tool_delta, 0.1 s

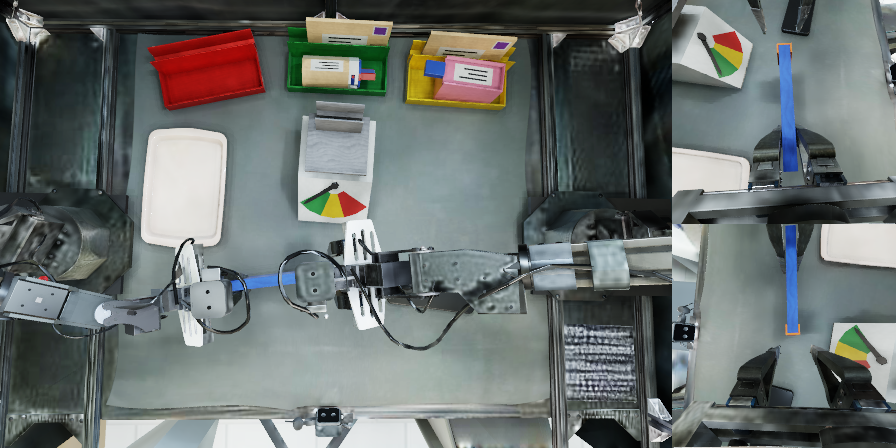R 6 606 -36, -49 87 -6, -11 1 99, 43. L -150 643 -58, 64 76 7, 12 0 -99, 17. Camera 705, 2 100 7, 100 -2 0

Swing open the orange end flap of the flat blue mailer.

R501499500500500500501 L500500500500500500483
